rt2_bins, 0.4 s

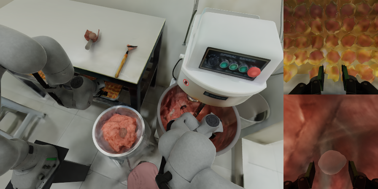R 430 -405 357, 17 -20 -96, -57 -82 7, 68. L 497 370 484, 39 -1 -92, -4 -100 0, 37. Camera 40 -43 1353, 51 12 -85, 24 -97 0

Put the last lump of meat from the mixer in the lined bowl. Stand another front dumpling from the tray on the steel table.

0 128 128 128 128 128 127 111 128 128 128 127 129 128 193
